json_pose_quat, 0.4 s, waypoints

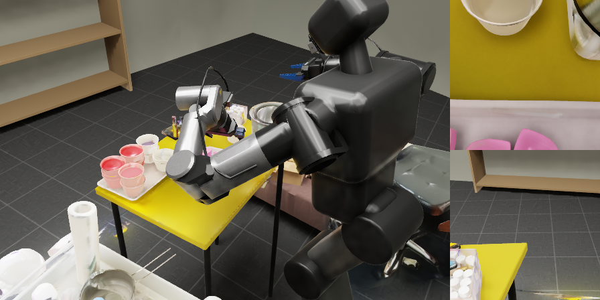R 441 -312 210, 93 26 -26, 26 -96 -3, 101. L 400 59 97, 23 -56 -79, -90 -43 5, 101. Camera -439 876 843, 59 -58 -56, -70 -72 0
{"right": {"position": [0.441, -0.312, 0.210], "rotation": [0.093, -0.788, -0.095, -0.601], "gripper": 0.101}, "left": {"position": [0.400, 0.059, 0.097], "rotation": [0.190, 0.805, -0.499, 0.259], "gripper": 0.101}}

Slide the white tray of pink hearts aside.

{"left": {"position": [0.404, 0.054, 0.092], "rotation": [0.163, 0.803, -0.515, 0.253]}}
